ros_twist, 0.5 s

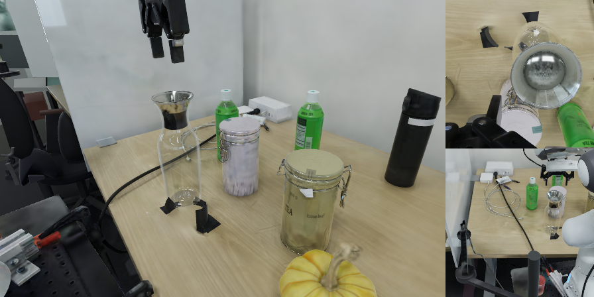R 394 47 317, 0 -1 -100, 16 99 -1, 87. Camera 126 -399 389, 59 67 -45, 74 -68 -4

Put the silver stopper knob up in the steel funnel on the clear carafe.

twist: {linear: {x: 0.000, y: -0.001, z: 0.002}, angular: {x: 0.00, y: 0.00, z: 0.00}}
gripper: {position: 0.088}
